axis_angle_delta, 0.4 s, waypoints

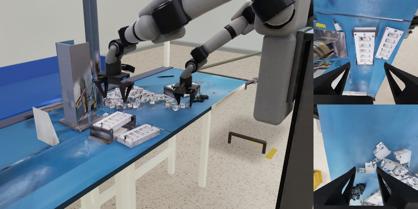R 422 -139 15, 0 -1 -100, 96 27 0, 53. L 491 249 146, 0 0 -100, -99 -12 0, 89. Camera -277 1014 537, 56 -75 -36, -80 -60 1

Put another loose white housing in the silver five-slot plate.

right position: 0.0 0.1 0.0; rotation: 0.95 -0.25 0.18 0.7; gripper: 4.4
left rotation: -0.52 0.83 -0.20 0.1; gripper: 8.9
